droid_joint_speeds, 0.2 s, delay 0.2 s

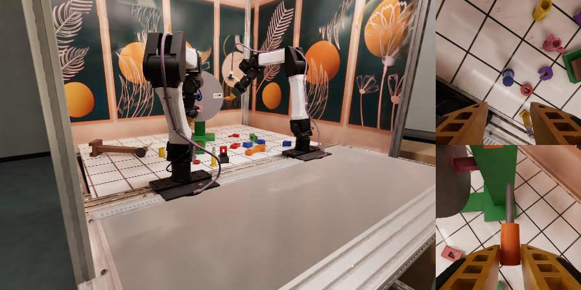R joints 2 101 97 -57 -32 -43, 424 -213 236, 41 52 -74, 79 -61 1, 20. L joints -41 62 55 -79 -14 -75, 147 229 151, 21 14 -97, 55 -84 0, 42. Camera -667 608 328, 80 -54 -26, -55 -83 0

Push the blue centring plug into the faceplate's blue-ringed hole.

[0.07, 0.05, 0.06, 0.05, 0.04, 0.08, 0.91, 0.00, 0.00, 0.00, 0.00, 0.00, 0.00, 0.54]
